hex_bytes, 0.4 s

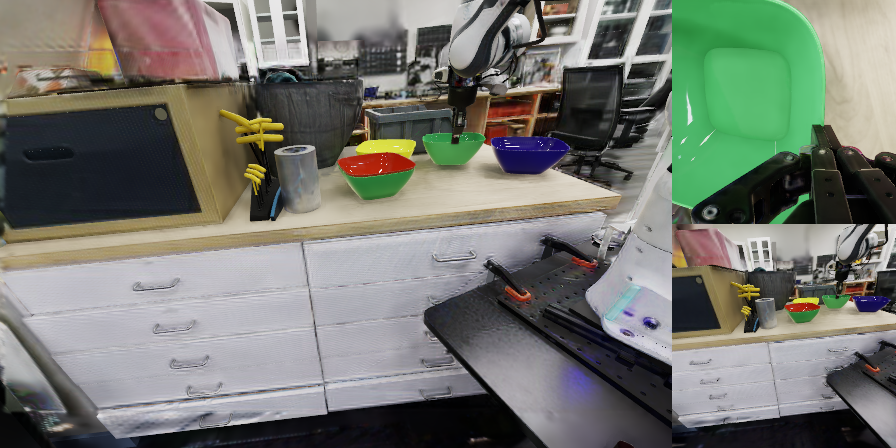R 362 198 879, 9 96 26, -28 27 -92, 2. Camera 308, -4 47 88, 100 8 0

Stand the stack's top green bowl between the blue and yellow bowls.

7F68278807FE7F87F8FFF
